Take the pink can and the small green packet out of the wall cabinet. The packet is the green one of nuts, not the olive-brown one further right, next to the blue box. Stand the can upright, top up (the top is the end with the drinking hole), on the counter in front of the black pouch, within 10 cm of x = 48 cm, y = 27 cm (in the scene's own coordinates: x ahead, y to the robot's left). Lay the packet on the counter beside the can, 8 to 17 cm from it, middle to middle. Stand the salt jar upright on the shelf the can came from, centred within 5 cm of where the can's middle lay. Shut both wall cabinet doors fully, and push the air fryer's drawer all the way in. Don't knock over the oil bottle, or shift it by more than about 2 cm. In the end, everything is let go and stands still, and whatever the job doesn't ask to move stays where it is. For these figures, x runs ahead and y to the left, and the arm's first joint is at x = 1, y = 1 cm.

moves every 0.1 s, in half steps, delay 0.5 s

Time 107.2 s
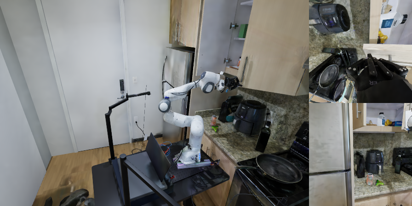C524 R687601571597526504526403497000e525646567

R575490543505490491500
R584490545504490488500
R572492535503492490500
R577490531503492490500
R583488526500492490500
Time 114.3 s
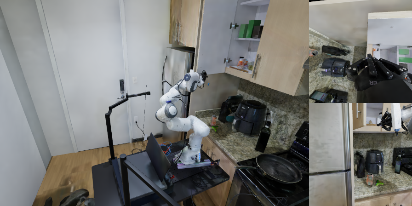C524 R635601647571516568512401512000e523644525

R432488516506500502500
R434488520504504501500
R429486526504506501500
R445486518506508499500
R458484531504512498500
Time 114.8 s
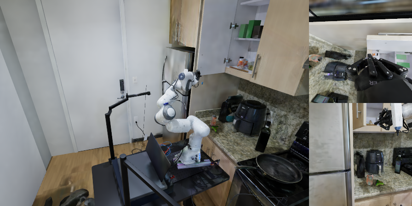C524 R620601654568517571512402512000e521649525

R471484544502516497500e484520561
R476482554502516497500e487512569
R489482567504514498500
R501480577504508498500
R512480570504506501500
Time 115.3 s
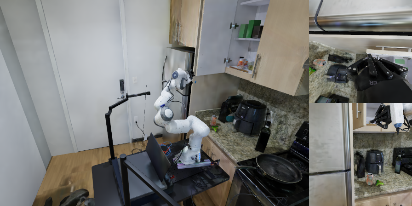C524 R606601662567519572513402514000e518654529

R536480561
R549478548
R553478539
R544476529507496500500
R539474522507494500500
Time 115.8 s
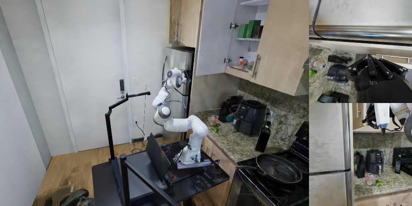C524 R601602674572518567512402514000e516655540

R533476516507494498500
R529476512507494498500
R528478509505494496500
R525478507504496495500
R525476507504496495500
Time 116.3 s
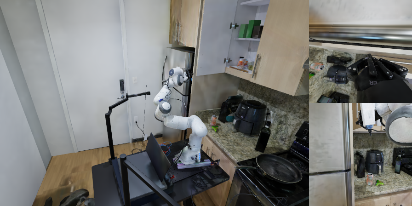C524 R608602683574520565514402514000e518651550

R525476507504496495500
R525476507505496494500
R522476504505496494500
R516476502505496494500
R510476500505496494500
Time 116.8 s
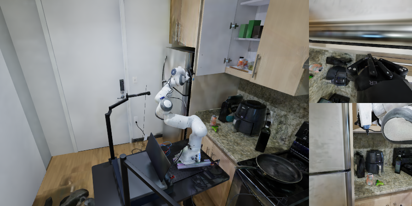C524 R613602685573521565515402514000e520647551

R507476498504494495500
R507476498504494495500
R507482498504496498500
R505488496
R502492494
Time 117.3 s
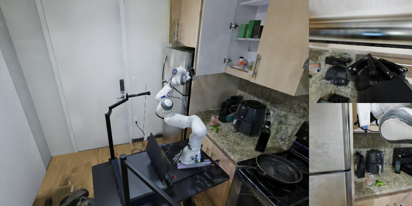C524 R616602686573521565515402514000e521645553

R499496494
R499500494
R498502496
R498502496
R498502496
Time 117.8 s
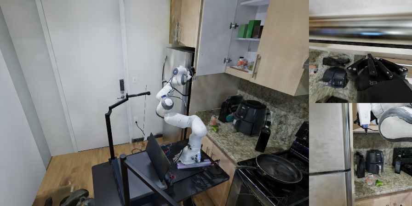C524 R616600686572518567513402512000e522644553

R505502481
R511502466501502498500
R518504451
R521506440501504498500
R523508431
R525506426500506497500
R535506416500508497500
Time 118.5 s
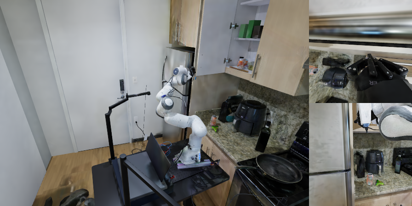C524 R617599686572518567513402512000e522644553

R541506408500510497500
R544508407500510497500
R551508408500512497500
R554510410500512497500
R558510411500512497500
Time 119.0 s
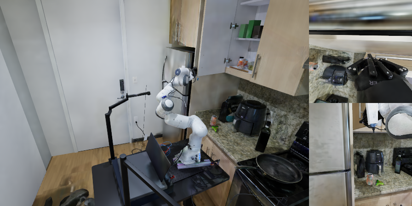C524 R622598676573518566514402511000e521644547

R543508435500510497500
R548508438500510497500
R554508440500510497500
R564508433498510496500
R550508448498508496500
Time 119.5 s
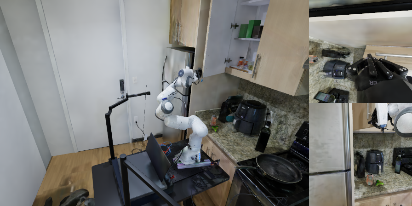C524 R631598662576518562514402510000e520645542

R555508452497508498500
R564506453498508499500
R578506451498510499500
R565504464498508499500
R573504468497508500500
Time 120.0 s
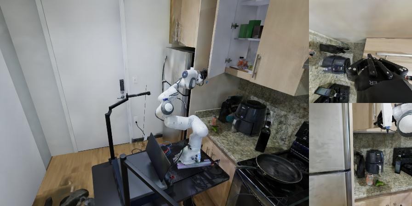C524 R641598651580516558514401509000e520645541

R580504468496510499500
R590504466496510499500
R572504475496508499500
R578504477497508500500
R583502481498510499500
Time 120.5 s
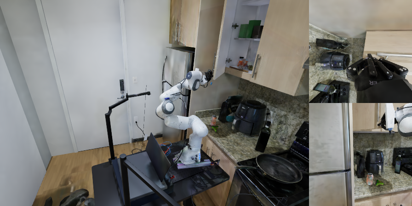C524 R652599642582515555514401507000e522643541

R593502481497510498500
R574502486496508499500
R580502491496508499500
R585498495496508499500
R595494498496508499500
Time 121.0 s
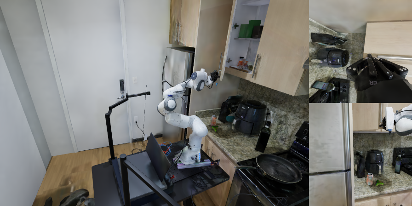C524 R665599636585515550514401506000e526636544

R576494503496506499500
R580494511497506500500
R586494516498506499500
R597494519497508498500
R578496520496506499500
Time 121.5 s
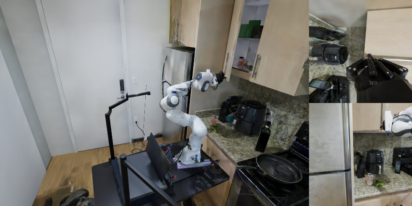C524 R679600631588514545514401505000e532629549

R582496525496506499500
R586494529497506498500
R596492533497506498500
R575494530
R575494530
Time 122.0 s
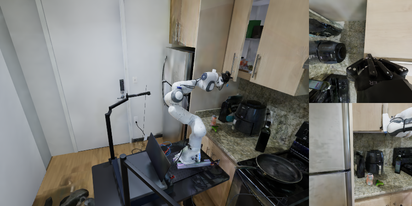C524 R694600629591514540514401504000e540621555

R570492531
R564492532
R560494531
R552494530
R542494530
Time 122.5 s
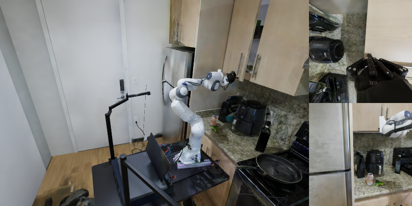C524 R708600630593514535513401505000e551616563

R532494530
R525494527
R520496526
R518496526
R516496525
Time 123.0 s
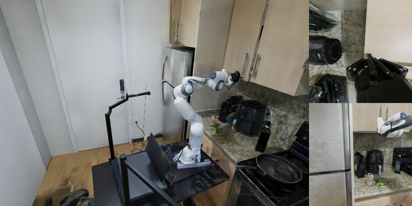C524 R718600631593514535513401505000e560611566

R514496524
R513496523
R511496521
R511498521
R511498521
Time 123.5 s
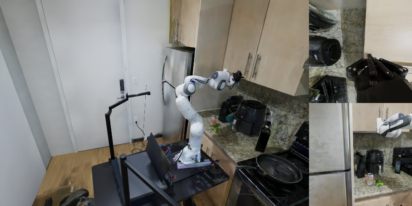C524 R722600633593514535513401504000e565610567

R509498522
R507498520
R504496521
R503496520
R503496520
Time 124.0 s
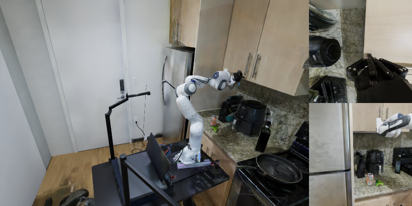C524 R724600633593514535513401505000e566609567

R503498515
R503500510
R502500504
R503500502
hold
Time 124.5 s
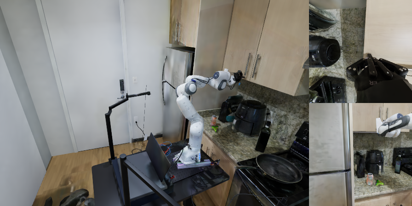C524 R724599634592514535513401506000e567609567

hold
R474500495
R445500486
R441500485
R418504472502502501540
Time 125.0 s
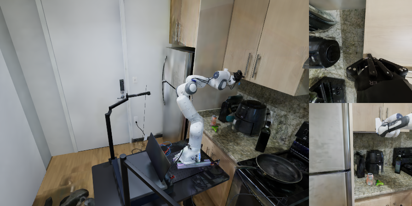C524 R724599636592514536513401505000e567609567

R402510463500504503540
R394516454499504504540
R406518455501504506540
R414518454501504506540
R423518456502504507540
R432520457502504507540
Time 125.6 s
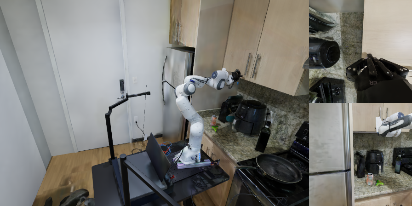C524 R719597636592512537511401505007e563610566

R439518461502504507540
R450518464502504507534
R456518466502502507525
R459516468502502507517
R460516469504502508508
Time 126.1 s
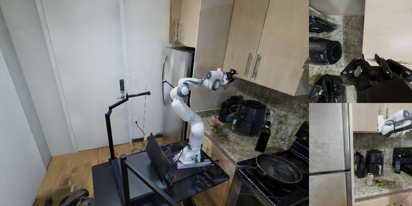C524 R706597633592512537510401506050e551615563

R459516471504502508500
R459516471504500508500
R464516472504500508500
R470516474504500508500
R476516476504500508500
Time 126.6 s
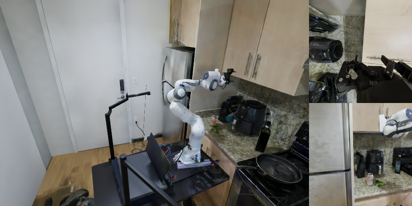C524 R700597631593511536510401506088e545619561

R480516477502500507500
R480516477502500507500
R481516478502500507500
R481512483502500507500
R484508488
